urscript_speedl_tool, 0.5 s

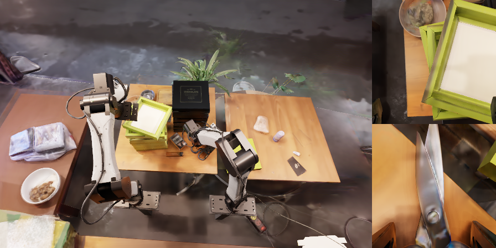R 143 989 460, 37 87 34, 67 0 -74, 66. L -232 683 450, 1 88 47, 100 2 -7, 98. Camera 1000, 2 86 50, 100 -3 0

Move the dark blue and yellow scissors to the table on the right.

speedl(in_tool([0.000, 0.003, 0.001, -0.01, 0.00, -0.02]), a=5) # right
rq_move(171) # right
speedl(in_tool([0.000, 0.000, 0.000, 0.00, 0.00, 0.00]), a=5) # left
rq_move(0) # left
